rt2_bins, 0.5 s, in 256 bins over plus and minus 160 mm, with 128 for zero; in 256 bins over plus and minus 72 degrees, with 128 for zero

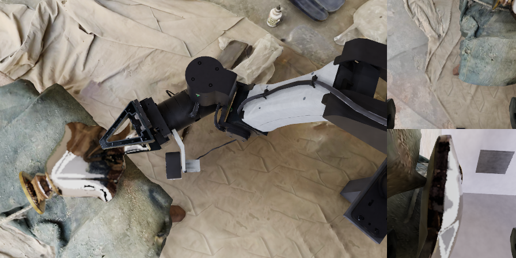R 431 47 326, 34 94 -3, -4 5 100, 98. L 274 301 494, 46 1 -89, 3 -100 0, 98. Camera 268 41 888, 15 -17 -97, -75 -66 0

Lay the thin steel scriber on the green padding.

0 103 64 128 129 134 121 13 128 128 128 128 128 128 0
